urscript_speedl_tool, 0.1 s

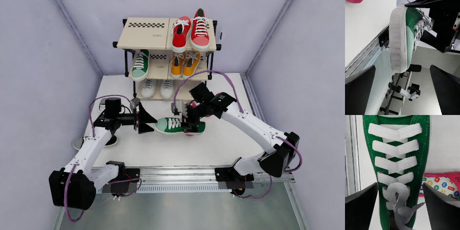R 52 645 319, -66 75 -2, -2 1 100, 72. L -102 623 308, 94 28 19, 28 -96 3, 87. Camera 849, -1 86 50, 100 1 0

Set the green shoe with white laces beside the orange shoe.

speedl(in_tool([0.000, 0.000, 0.000, 0.00, 0.00, 0.00]), a=5) # right
rq_move(163) # right
speedl(in_tool([-0.013, -0.002, 0.046, 0.00, 0.00, 0.00]), a=5) # left
rq_move(0) # left
